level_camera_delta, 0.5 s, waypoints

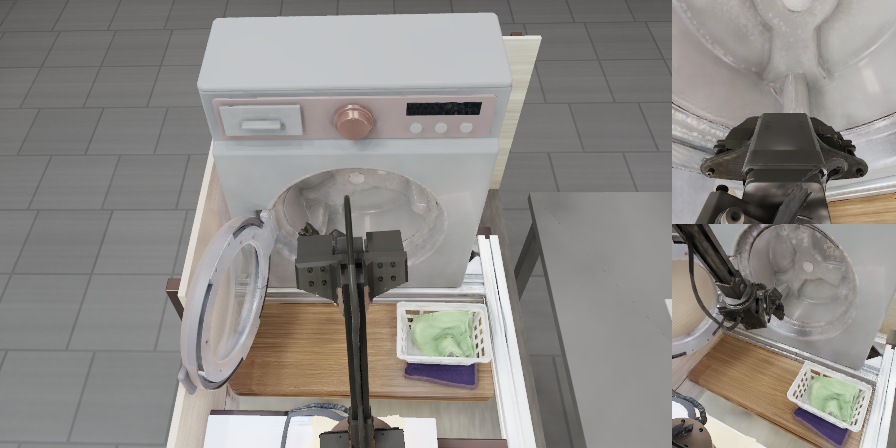R -56 766 558, -31 39 87, 75 66 -3, 44. Camera 927, -3 80 60, 100 4 0

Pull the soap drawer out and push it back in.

R522436435514520522499
